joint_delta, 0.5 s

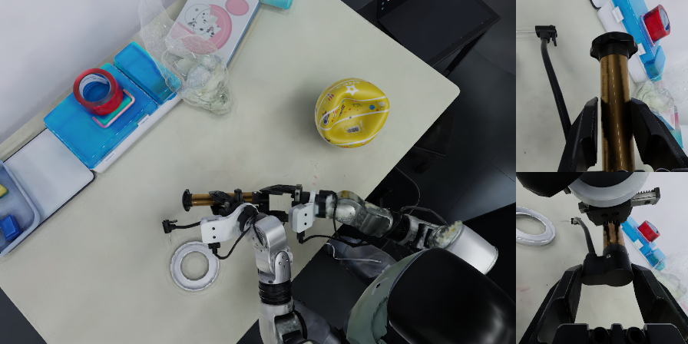R joints -13 -15 23 -24 -26 20 24, 317 -8 144, 79 58 -21, 57 -56 60, 47. L joints -42 12 -29 0 -79 -12 71, 401 69 154, 83 9 -55, 51 -51 69, 26. Camera 189 139 977, 21 -21 -95, -72 -70 -1

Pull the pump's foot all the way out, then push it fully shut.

R493502500511503492499527 L499499501497493504499474
